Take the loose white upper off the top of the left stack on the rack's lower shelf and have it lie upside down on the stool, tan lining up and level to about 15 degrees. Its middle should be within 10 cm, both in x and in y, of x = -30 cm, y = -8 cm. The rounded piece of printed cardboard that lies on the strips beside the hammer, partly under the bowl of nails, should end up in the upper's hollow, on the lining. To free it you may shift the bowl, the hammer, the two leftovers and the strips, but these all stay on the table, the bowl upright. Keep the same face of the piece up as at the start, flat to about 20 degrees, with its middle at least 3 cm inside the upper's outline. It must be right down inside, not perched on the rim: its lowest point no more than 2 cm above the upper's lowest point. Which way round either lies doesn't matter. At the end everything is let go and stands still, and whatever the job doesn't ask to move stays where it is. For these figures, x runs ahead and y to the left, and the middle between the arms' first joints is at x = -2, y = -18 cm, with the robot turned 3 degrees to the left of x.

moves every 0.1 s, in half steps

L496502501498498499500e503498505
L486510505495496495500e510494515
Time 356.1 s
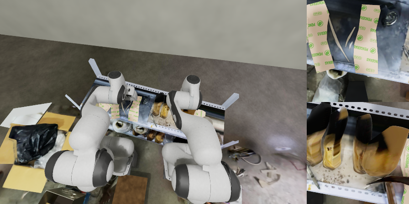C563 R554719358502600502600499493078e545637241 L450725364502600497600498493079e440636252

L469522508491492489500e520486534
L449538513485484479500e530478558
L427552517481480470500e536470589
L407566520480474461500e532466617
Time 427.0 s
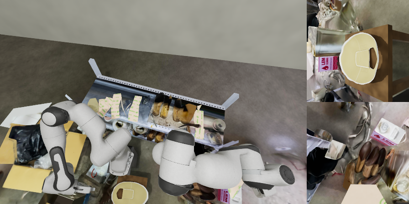C563 R634728246498600499525499403054e523635258 L401788225576565489436576509059e379679321

R470514427501510498500
R465520418501510498500
R473516432501508496500
R469520433501508496500
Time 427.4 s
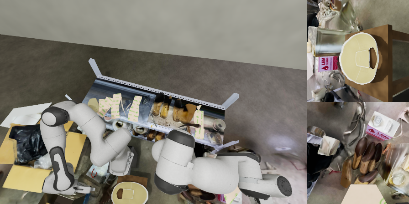C563 R629732236498600499520499402054e521636258 L401788225576565489436576509059e379679321

R465522432501510496500
R456528426501512496500
R465520438501510496500
R461522437501510496500
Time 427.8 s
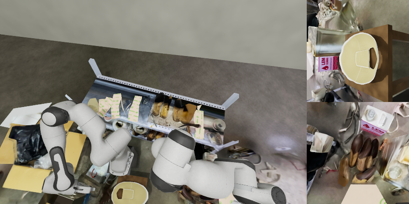C563 R623736227498600499515500401054e519636259 L401788225576565489436576509059e379679321

R458526434501510496500
R450530426499510496500
R459524439501508498500
R457526436501510498500
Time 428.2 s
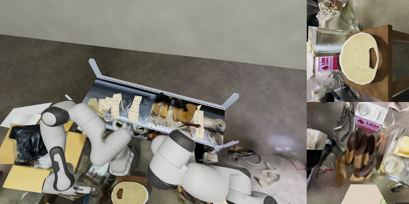C563 R616740219499600500510500400054e517637260 L401788225576565489436576509059e379679321

R456528434499510498500
R450534424498512499500
R460530435498510499500
R456532434498510499500
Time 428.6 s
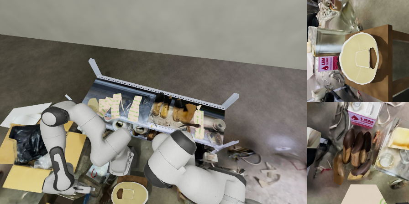C563 R610744212500600500504500400054e517637260 L401788225576565489436576509059e379679321

R450534432498510501500
R440540425498512501500
R451532437498510501500
R444534439498510501500
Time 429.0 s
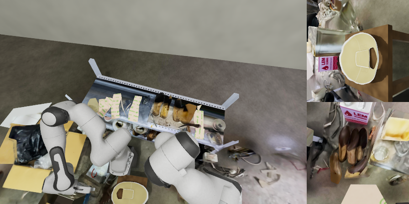C563 R602749205500600501499501400054e518636260 L401788225576565489436576509059e379679321

R440536440498510501500
R429542435498512501500
R441534444498510501500
R436536447497510503500
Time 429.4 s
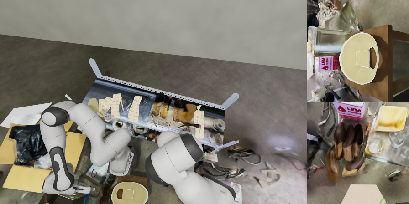C563 R594755199501600501494501400054e520636260 L401788225576565489436576509059e379679321

R431538448497510503500
R422544445497510503500e527494485
R432534452497508503500e522496487
R429534456497508503500
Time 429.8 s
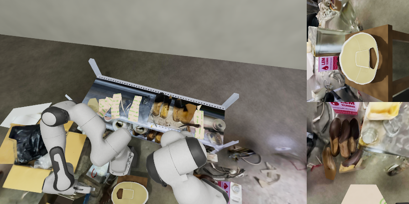C563 R585760194501600501489501401054e522635258 L401788225576565489436576509059e379679321

R428536459497510503500
R417542456497510503500
R430534462496508505500
R426534461496508505500
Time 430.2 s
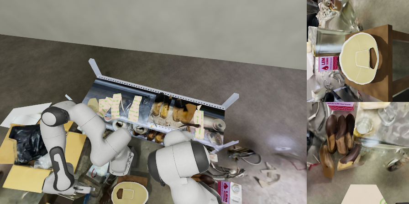C563 R575766191502600502484502401054e524635257 L401788225576565489436576509059e379679321

R423536462495508505500
R414540459495508505500
R429532466496506507500
R425530463496508507500
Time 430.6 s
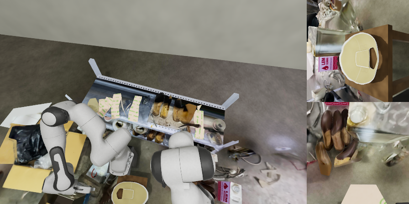C563 R566772190502600502481502402054e527635254 L401788225576565489436576509059e379679321

R422532460496510507500e533502463
R410536456496510507500e510510457
R425522456494508507500
R423520456494508507500
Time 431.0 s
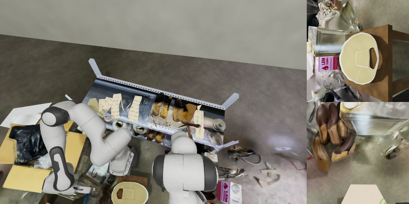C563 R555778188501600502477502403054e528636249 L401788225576565489436576509059e379679321

R419522457495510505500
R410530456495512505500
R428524459496512501500
R427528463494512500500
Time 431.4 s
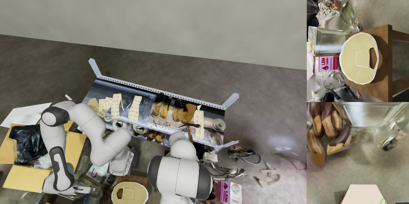C563 R545783187499600502474501403054e523639245 L401788225576565489436576509059e379679321

R424530467494512500500
R412534467493514502500
R426526467494512500500
R421528470493514502500
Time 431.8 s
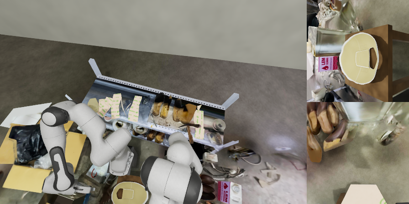C563 R535788188500600501470501404054e516643243 L401788225576565489436576509059e379679321

R416530475493514502500
R404536478493514504500
R420526476493512504500
R416530481493512504500e442536500
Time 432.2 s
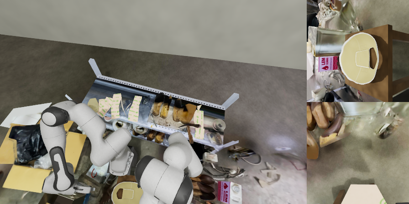C563 R526793190500600500467500406054e510646242 L401788225576565489436576509059e379679321

R411530484493512504500e435538509
R399536491492514506500
R405530490495514505500
R402532494495514505500e431542524
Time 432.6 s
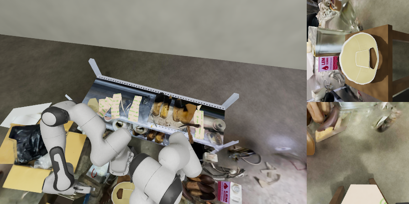C563 R518798192499600499463499407054e502651243 L401788225576565489436576509059e379679321

R402534496492514506500e428544534
R389538503492516506500
R401532498496514507500
R396536500496514507500
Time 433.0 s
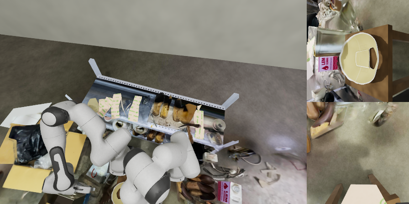C563 R509802196500600496459497409054e494656248 L401788225576565489436576509059e379679321

R394538502495514509500e435550548
R384540507495514511500e432554560
R397534505497514510500
R392536507495514509500
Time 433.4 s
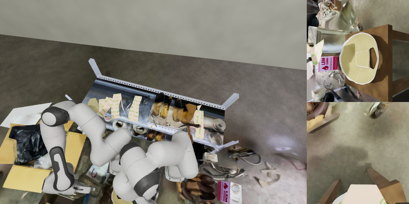C563 R499807199500600494455495411054e486661254 L401788225576565489436576509059e379679321

R390538509497512510500
R383540509497512512500e447556562
R394536508499510512500e454552562
R398534509499510510500
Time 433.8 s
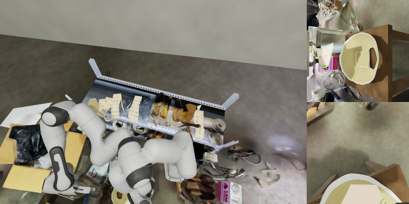C563 R490812202498600493451493413054e481667260 L401788225576565489436576509059e379679321

R406530509497510510500
R409528506499508510500
R416522504499506510500e474538549
R420520505501506511500e476536547
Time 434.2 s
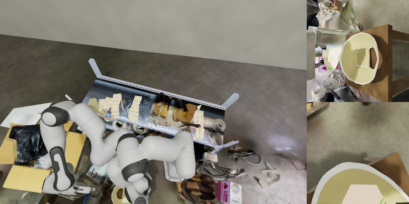C563 R485815204498600491449492415054e477672266 L401788225576565489436576509059e379679321

R424516504501504511500
R428516505501504511500
R435512503501504511500e491516516 Le501500498
R435510501503504511500
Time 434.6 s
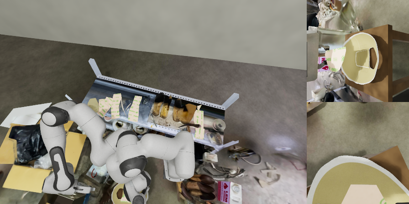C563 R482817205498600490448491415054e475674270 L401788225576565489436576509059e379679321

R440508500503502511500e498506501 Le501500498
R437508503503504511500
R439508504503502511500e499502498 Le501500498
R436510507503504511500
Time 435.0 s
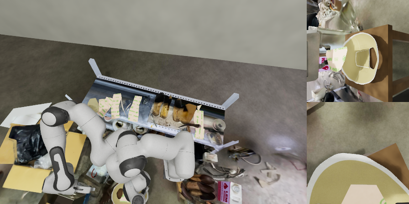C563 R481817205497600490447490416054e475675270 L401788225576565489436576508059e379679321

R438508506504502509500
R443506503504502509500
R446506500502502509500e496506505
R449504498502502509500e496506505
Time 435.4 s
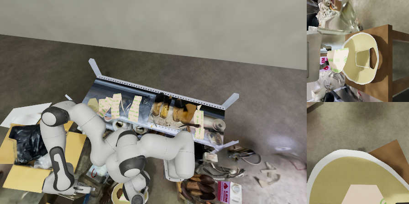C563 R480818206497600491447491416054e475675270 L401788225576565489436576508059e379679321

R449504498502502509500
R449502498502502509500
R454502500502502509500
R468504504503502505500
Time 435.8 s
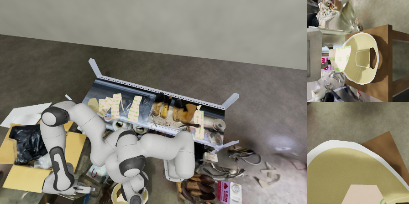C563 R475818205494599491447489416054e474676270 L401788225576565489436576508059e379679321

R484504504
R497504503
R503502503
R506500502
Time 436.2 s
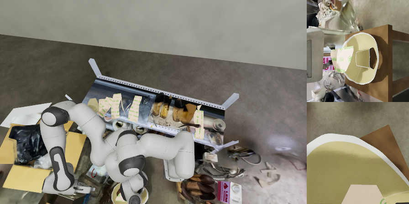C563 R473819206493599491447489416054e474676271 L401788225576565489436576508059e379679321

R504498501
R502496501
R502496501
R502496501
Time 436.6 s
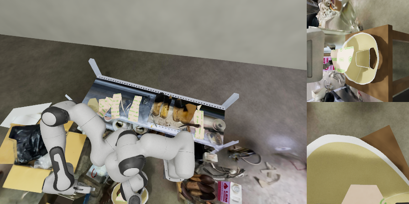C563 R473819206494599492447489416054e474676271 L401788225576565489436576508059e379679321

R502496501
R502496501
R502496501
R502496501e506490487 Le499498498
R502496501e509486475 Le499498498
R501524498
R501522498e498508462 Le499500498
R498540493
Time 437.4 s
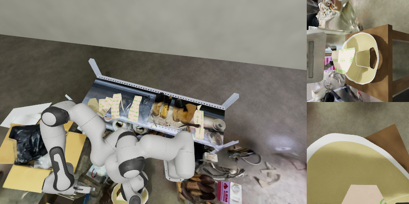C563 R474820207494600494447491416054e474677269 L401788225576565489436576509059e379679321

R497534489e492524461 Le499500498
R496546484
R497538487494500500500e491532464 Le499500498
R498542485494500500500
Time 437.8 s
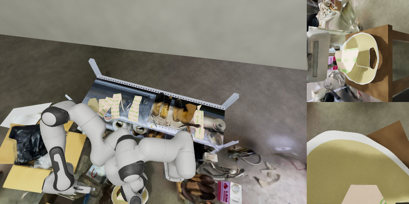C563 R474824207493600495448492415054e473679265 L401788225576565489436576509059e379679321

R497534487494500500500e493530467 Le498502499
R497538487494502498500
R497540487492502498500
R497534489492502498500e493532473 Le498502499
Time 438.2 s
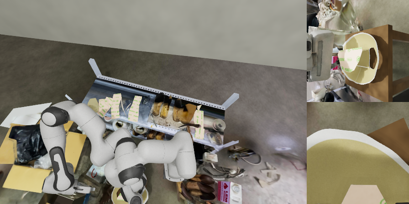C563 R474828206493600495447492415054e473682262 L401788225576565489436576508059e379679321

R497534489492502498500
R497534489494500498500
R497532489
R499526487494500500500e496524476 Le498502499
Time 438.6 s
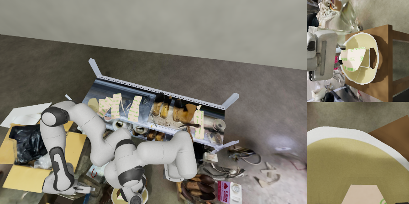C563 R474831206493600494448492415054e472684260 L401788225576565489436576508059e379679321

R499526489494500500500
R498528491494502500500
R498530491494502498500
R498526491494502498500e496524476 Le498502499
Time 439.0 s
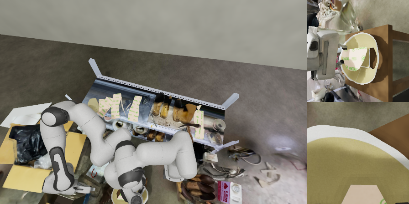C563 R474833206492600494447491415054e472686259 L401788225576565489436576508059e379679321

R500524492494500498500
R500520492494500498500
R499516489494500498500
R498512491494500498500
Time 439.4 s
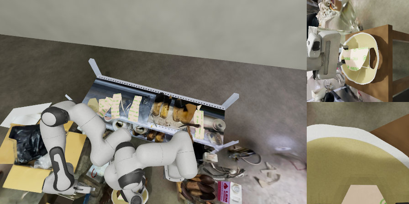C563 R474834206493600494447491415054e472687258 L401788225576565489436576508059e379679321

R498512493494500498500
R500512494
R500512494
R500508494
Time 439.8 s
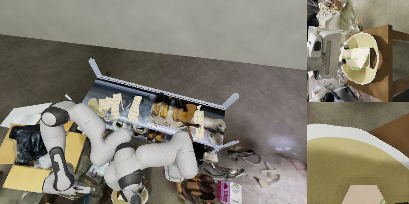C563 R474835205493599492447490416054e471688257 L401788225576565489436576508059e379679321

R499506496
hold
hold
hold
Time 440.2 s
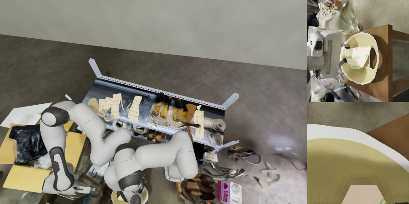C563 R473836205493599492447489416054e471689256 L401788225576565489436576508059e379679321

R499496502
R501496502
R501496502
R501496502
R501496502
R501496502
R501496502
R501496502500500500514
R501496502500500500513
R501496502500500500508
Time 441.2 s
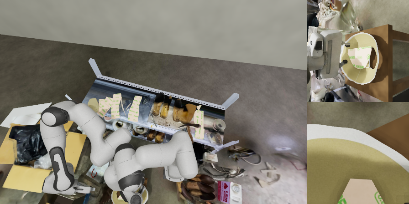C563 R474836205493599492448489416069e471689256 L401788225576565489436576508059e379679321

R499496502
R499496502
R499496502
R499496502
hold
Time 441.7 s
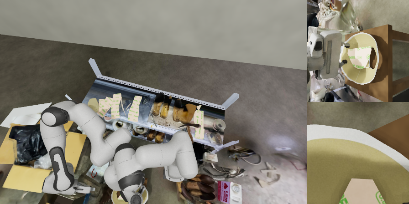C563 R474836205494599492447490416066e472688256 L401788225576565489436576509059e379679321

R500456500
R502414499
R511378499e537390539
R517354498e550370551
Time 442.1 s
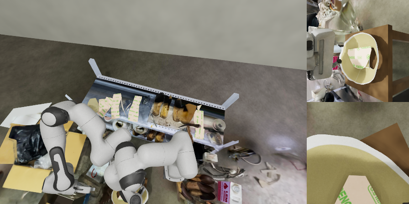C563 R474826203494599489446488416066e474680258 L401788225576565489436576508059e379679321

R526346505
R531350517507498504500
R525396521509498505500e563396534
R519436520509498505500e544434522
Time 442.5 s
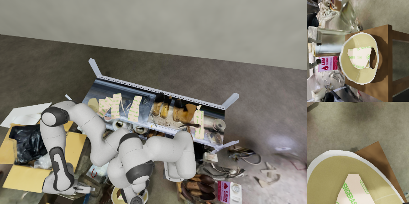C563 R478806203494599488446486417066e482664264 L401788225576565489436576508059e379679321

R510472517510498503500
R503496513508498500500
R500506508506498500500
R497508503506498500500
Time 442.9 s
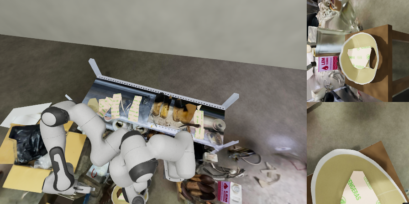C563 R479803205493599490447488416066e485660266 L401788225575565489436576508059e379679321

R498506499
R499506496
R501504496
R501504496
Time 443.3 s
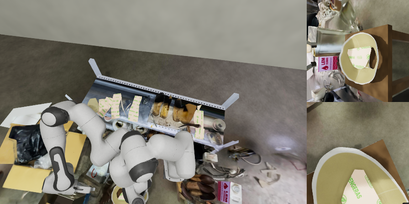C563 R478804205493599492447489416066e485660266 L401788225575565489436576508059e379679321

R501504498
R501504498
R499504498
hold
